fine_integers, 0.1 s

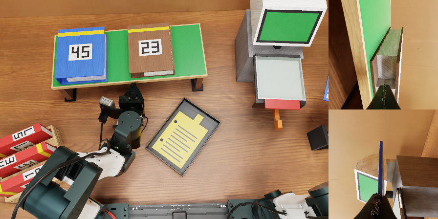R 267 -509 245, 100 9 -2, -2 -10 -99, 4. L 369 122 150, 98 -3 -19, 19 -2 98, 0. Camera 16 22 931, 34 1 -94, -3 -100 -2
26695,-50880,24480,-13414,11049,-12059,381,36905,12196,15033,13704,13207,11021,0

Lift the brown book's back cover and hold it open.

26693,-50893,24490,-13412,11062,-12058,0,37463,11700,15588,13622,13031,10920,40
